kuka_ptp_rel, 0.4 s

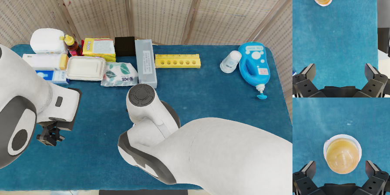R joints 15 16 19 -138 -12 154 89, 404 37 67, 0 1 -100, -100 0 0, 85. L joints 0 -40 0 -154 1 113 45, 329 249 306, -2 1 -100, -100 1 2, 85. Camera 223 5 853, 36 3 -93, 11 -99 1

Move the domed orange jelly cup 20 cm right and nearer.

R: PTP_REL {A1 1.06, A2 2.42, A3 -1.41, A4 0.37, A5 -1.70, A6 1.97, A7 1.23}
